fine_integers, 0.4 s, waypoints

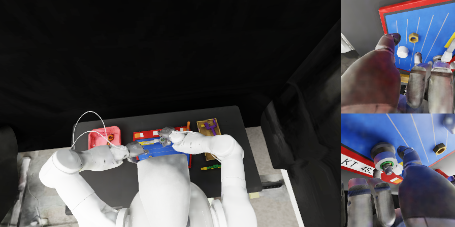R 466 19 40, -4 18 -98, -98 -21 0, 54, tips -56 -62 199, -52 -128 199, -26 -77 96, -8 -80 90, 10 -87 79. L 352 155 97, -7 -8 -99, 73 -68 0, 46, tips -51 69 196, -50 124 197, -25 79 99, -6 81 93, 14 87 83. Camera 62 -8 1295, 43 -3 -90, -9 -100 -1
46614,1853,4025,-23481,18937,2228,5394,-5573,-6238,19910,-5236,-12787,19887,-2648,-7709,9562,-836,-8029,9041,982,-8661,7909,35160,15541,9714,28364,12340,-1516,4568,-5114,6889,19563,-5004,12444,19662,-2472,7931,9867,-551,8101,9311,1383,8677,8349

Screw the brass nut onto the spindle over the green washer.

46627,1851,4046,-23483,18938,2229,5921,-5638,-6089,19922,-5307,-12947,19895,-2648,-7710,9562,-836,-8029,9041,982,-8661,7909,35620,11271,7064,29725,12251,4449,4484,-5122,6882,19564,-5008,12456,19663,-2472,7930,9867,-551,8100,9312,1382,8677,8349
